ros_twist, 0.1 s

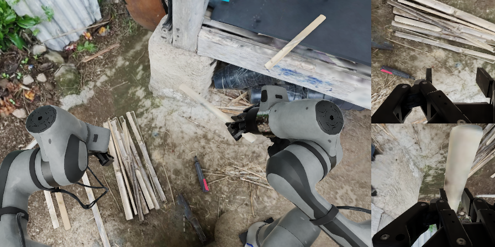R 383 -292 515, 49 20 -85, -37 93 1, 26. L 508 109 424, 4 -14 -99, 97 22 1, 60. Camera 144 -8 1271, 36 -18 -91, -45 -89 0

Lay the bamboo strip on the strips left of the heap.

right_twist: {linear: {x: 0.048, y: 0.162, z: -0.142}, angular: {x: 0.03, y: -0.01, z: 1.16}}
right_gripper: {position: 0.000}
left_twist: {linear: {x: -0.042, y: -0.197, z: 0.095}, angular: {x: 0.01, y: -0.01, z: -0.61}}
left_gripper: {position: 0.060}
